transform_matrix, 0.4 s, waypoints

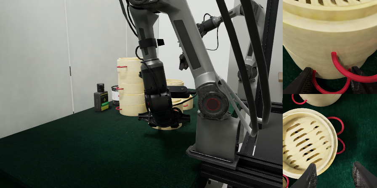R 341 -365 177, 40 -6 -91, -14 -99 0, 42. L 197 156 32, 33 -76 -56, -91 -41 1, 43. Camera -106 773 289, 53 -82 -22, -84 -54 0
right matrix: 0.906 -0.139 0.400 0.341 -0.126 -0.990 -0.060 -0.365 0.405 0.004 -0.914 0.177; gripper: 0.042
left matrix: 0.240 -0.912 0.334 0.197 -0.507 -0.411 -0.758 0.156 0.828 0.012 -0.561 0.032; gripper: 0.043

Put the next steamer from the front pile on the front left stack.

right matrix: 0.905 -0.141 0.401 0.381 -0.127 -0.990 -0.062 -0.375 0.406 0.005 -0.914 0.090
left matrix: 0.238 -0.912 0.335 0.197 -0.520 -0.411 -0.749 0.157 0.820 0.004 -0.572 0.030; gripper: 0.000
